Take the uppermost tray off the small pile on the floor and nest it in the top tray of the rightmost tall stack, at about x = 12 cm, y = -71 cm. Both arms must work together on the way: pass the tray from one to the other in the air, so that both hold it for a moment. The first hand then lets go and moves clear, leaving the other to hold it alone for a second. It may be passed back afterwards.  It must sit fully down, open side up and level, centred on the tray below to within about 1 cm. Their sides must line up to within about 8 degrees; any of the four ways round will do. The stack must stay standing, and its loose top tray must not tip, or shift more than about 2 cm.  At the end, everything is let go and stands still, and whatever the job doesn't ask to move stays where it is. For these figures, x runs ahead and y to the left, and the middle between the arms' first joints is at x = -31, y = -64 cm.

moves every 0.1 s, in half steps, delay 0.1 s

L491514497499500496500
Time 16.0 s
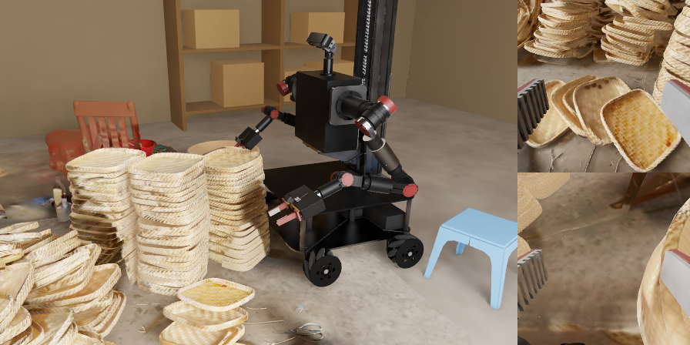C520 R465679808429566474466501594070e575655862 L510672609412535467465500594070e640663655

L483532494501500492500
R503502499 L463560485501502485500
L446584479499504478500
L438596476499504474500
L435596475500504475500
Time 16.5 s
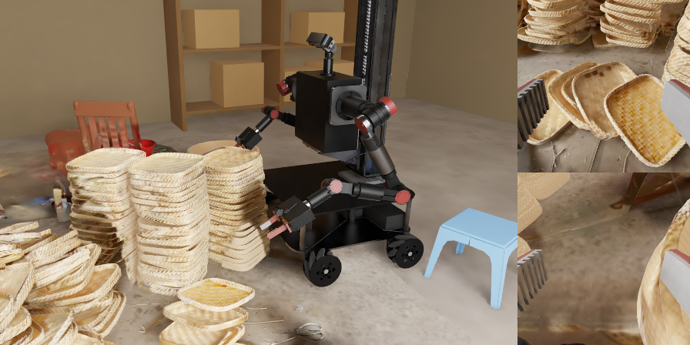C520 R465679808429566474466501594070e574655862 L499690604418548468468508594070e628668646

L435594475500504477500
L433598474499504474500
L434596477499504474500
L434596477499504474500
L436592477500504475500
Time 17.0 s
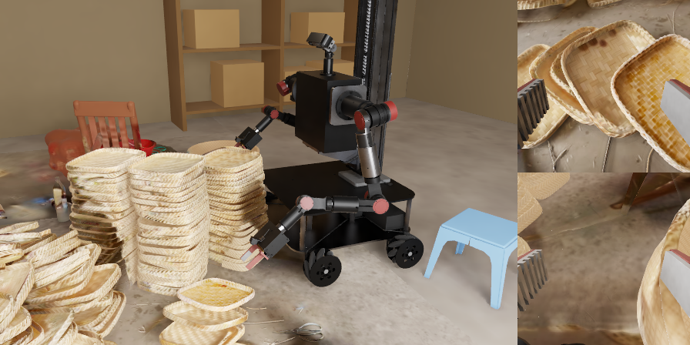C520 R465679808429566474466501594070e574655862 L482716596431566470475518595070e604670633

L433590479500504477500
L445576483500502481500
L455560488500502483500
L470540494500500489500
L481524500502500494500
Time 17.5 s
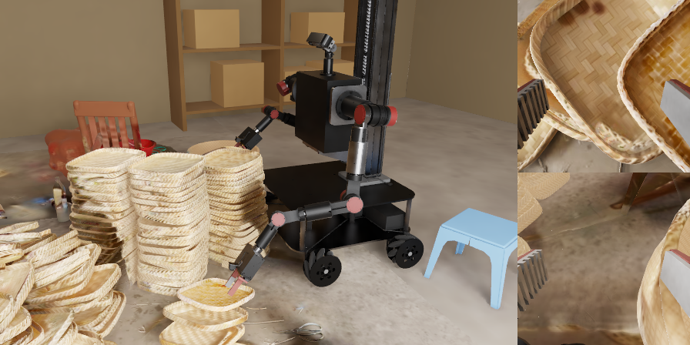C520 R465679808429566474466501594070e574655862 L469734590443576470481523595070e582666627

L492514504
L501506504
L502504507
L502506507
L504506508
L504506508
L502504505
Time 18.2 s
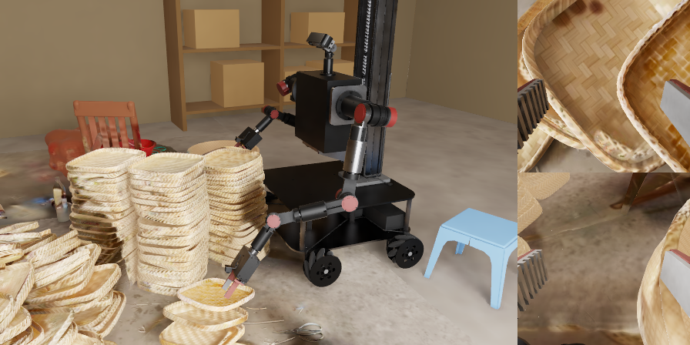C520 R465679808429566474466501594070e574655862 L468735590444577471482523596070e578665627

hold
hold
hold
L494516500500500500490
L488534498500500500490
L478552496499500502480
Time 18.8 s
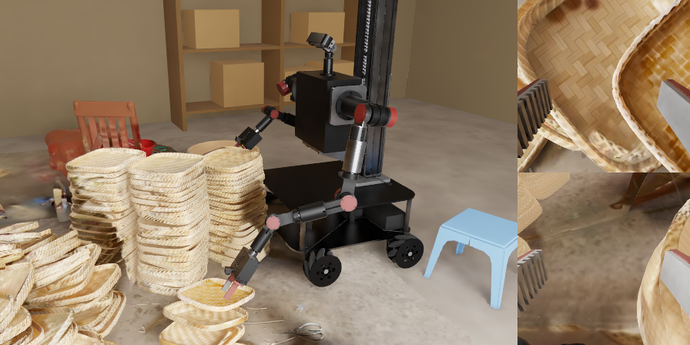C520 R465679808429566474466501594070e574655862 L468741591445578471482523596063e575664628

L470562496499502502483
L473556497500502500474
L478540496500500500480
L488530498500502500485
L492516499500502500492
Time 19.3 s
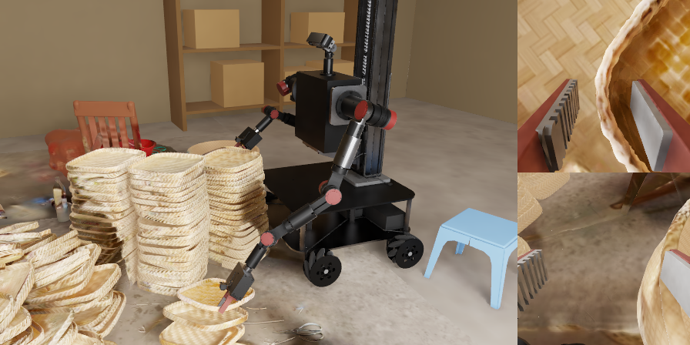C520 R465679808429566474466501594070e574655862 L462754590444578472483522596029e563659630

L494504500500500500472
L497500501500500500474
L497500501500500500484
L498500499500500500489
L500500500500502500489
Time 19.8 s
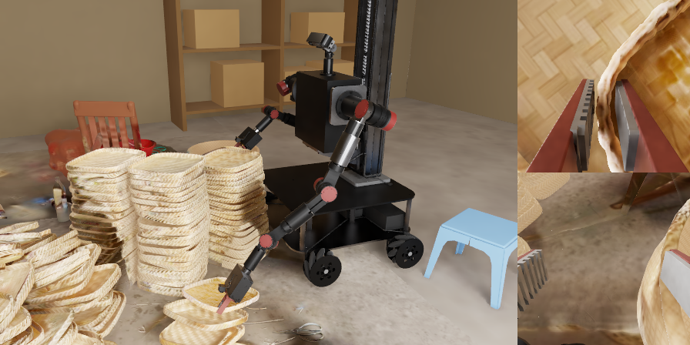C520 R465679808429566474466501594070e574655862 L461755589444578472482522596013e560657631

L499500502500500500489
hold
hold
hold
hold
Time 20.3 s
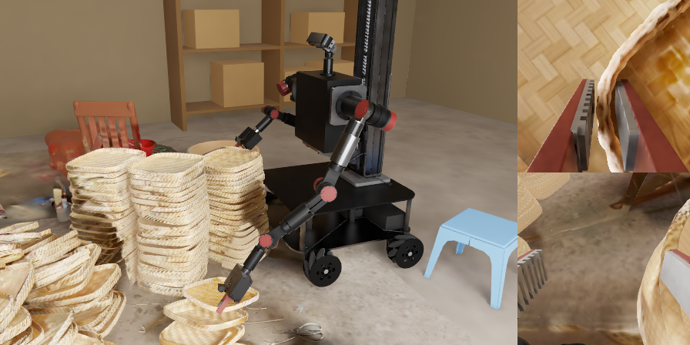C520 R465679808429566474466501594070e574655862 L461755590444578472482522596013e562658630

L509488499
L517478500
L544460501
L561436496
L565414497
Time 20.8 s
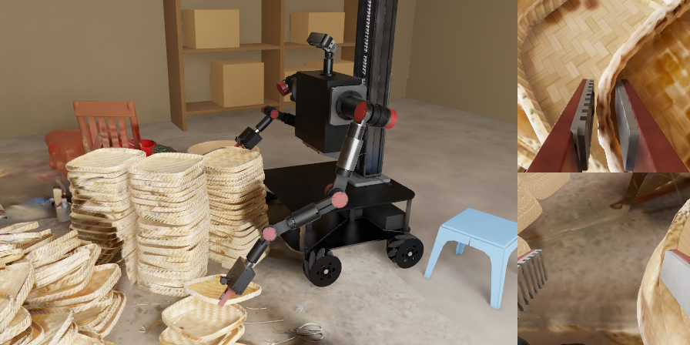C520 R465679808429566474466501594070e574655862 L467743589443577472483523596013e574663628

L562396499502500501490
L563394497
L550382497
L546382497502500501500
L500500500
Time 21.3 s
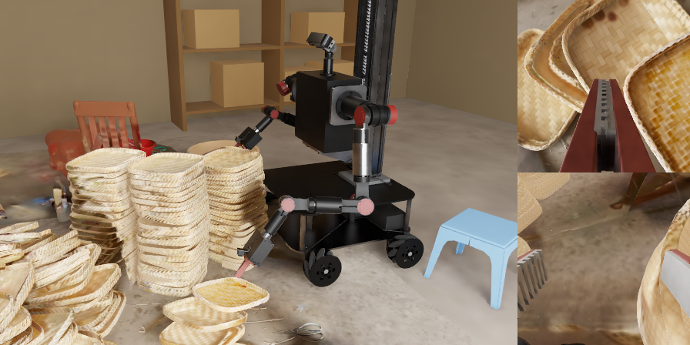C520 R465679808429566474466501594070e574655862 L480712590442577473484521596000e592666622

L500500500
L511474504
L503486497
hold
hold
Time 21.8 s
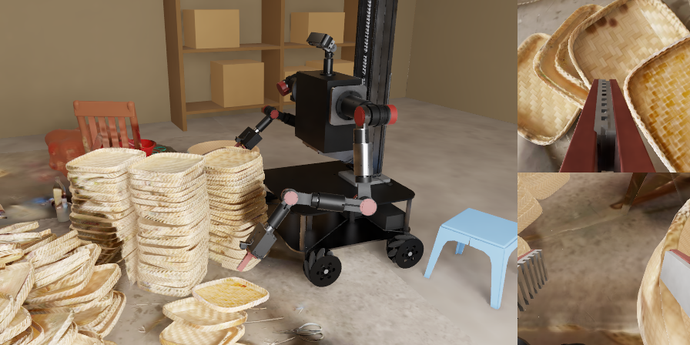C520 R465679808429566474466501594070e574655862 L480712590441577473483521596000e594666620

hold
L496516501500504500540
L491532501500510500540
L482564502500518500540
L475592504500524500540
L475584504502522501538
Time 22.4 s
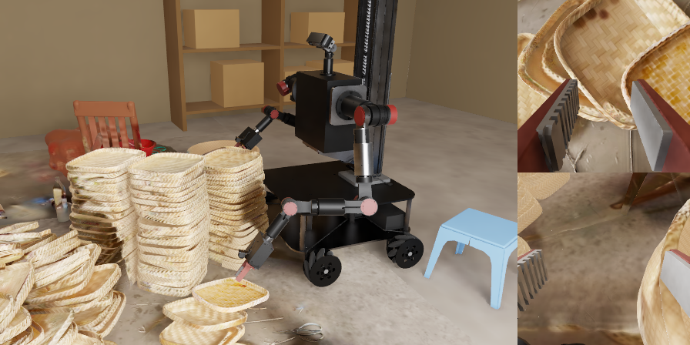C520 R465679808429566474466501594070e574655862 L479727590440578481496521598044e593665618

L478574501502520501526
L485546501499514502514
L492526499499508502500
L496512501
hold
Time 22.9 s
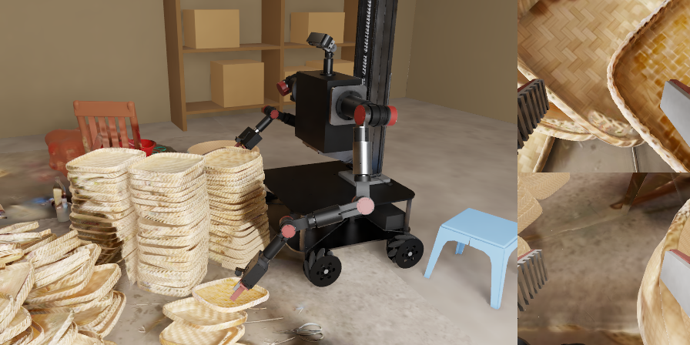C520 R465679808429566474466501594070e574655862 L475739590437577488508521597070e589662614

hold
hold
hold
L490514499500500500490
L482528498499500502490
L472542496496500505480
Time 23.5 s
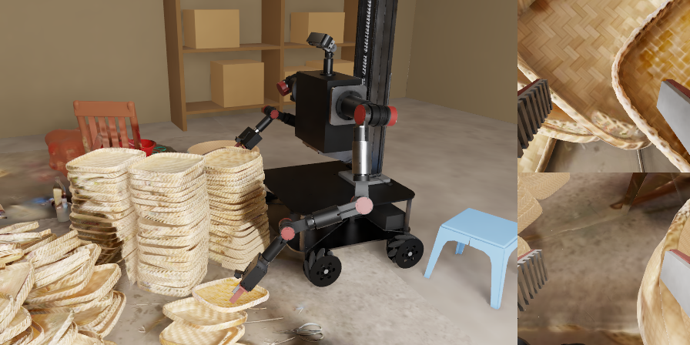C520 R465679808429566474466501594070e574655862 L473741589437577488507521597063e586662615

L463554497496500505483
L466550499497500503474
L468536499498500506480
L477520498499500504485
L485512499499500502492
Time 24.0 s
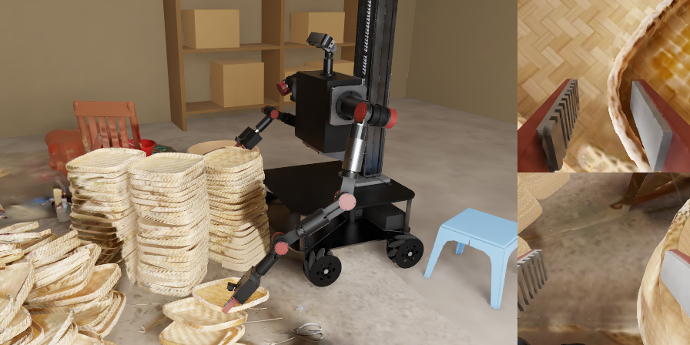C520 R465679808429566474466501594070e574655862 L467753589435574486507524597029e574660619

L494506500499500502472
L497500501500500500474
L499500502500500500484
L500500500500500500489
L501500498500500500489
